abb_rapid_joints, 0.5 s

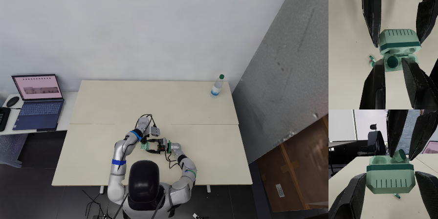R joints -48 -28 65 44 74 -39 69, 288 20 97, 0 99 16, 100 0 -1, 53. L joints -121 17 -125 42 -62 40 -84, 305 41 126, -24 4 -97, -97 -7 24, 18. Camera -101 -49 1150, 52 -3 -85, -2 -100 2
T_ROB_R: MoveAbsJ [-48.3,-28.3,65.4,44.1,73.6,-38.7,69.3], vmax, fine, tool0;
T_ROB_R: g_MoveTo 53.5;
T_ROB_L: MoveAbsJ [-120.6,16.7,-125.3,42.2,-62.1,39.8,-84.2], vmax, fine, tool0;
T_ROB_L: g_MoveTo 18.4;

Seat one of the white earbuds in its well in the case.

T_ROB_R: MoveAbsJ [-48.3,-28.3,65.4,44.1,73.6,-38.7,69.4], vmax, fine, tool0;
T_ROB_R: g_MoveTo 12.5;
T_ROB_L: MoveAbsJ [-120.4,15.8,-125.1,42.0,-62.5,40.8,-83.2], vmax, fine, tool0;
T_ROB_L: g_MoveTo 0.0;
